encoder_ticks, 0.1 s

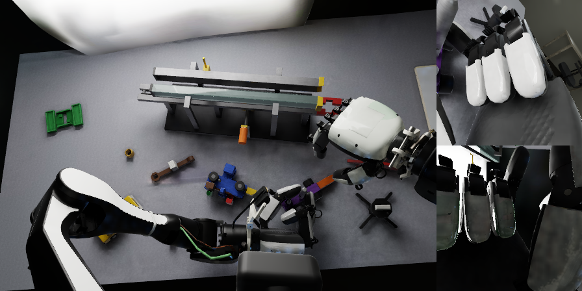R joints -26 -27 35 -47 18 -6, 311 -92 192, -50 67 -56, -75 -65 -10, 29, tips 48 100 69, 50 47 74, 23 76 8, 36 74 -7, 49 74 -22. L joints 59 -91 61 34 -46 168, 281 -61 56, 78 -39 -49, -45 -89 -1, 10, tips 27 -96 61, 26 -59 64, 13 -81 2, 28 -79 -10, 44 -78 -23. Camera 142 22 852, 28 12 -95, 7 -99 -11
1753,1740,2450,1512,2248,1981,29,48,100,69,50,47,74,23,76,8,36,74,-7,49,74,-22,2723,1014,2738,2434,1529,3964,10,27,-96,61,26,-59,64,13,-81,2,28,-79,-10,44,-78,-23

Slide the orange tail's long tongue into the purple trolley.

1753,1740,2450,1512,2248,1981,35,48,100,69,50,47,74,23,76,8,36,74,-7,49,74,-22,2725,1011,2740,2438,1529,3966,0,27,-97,61,26,-60,64,13,-81,3,28,-79,-10,44,-78,-23
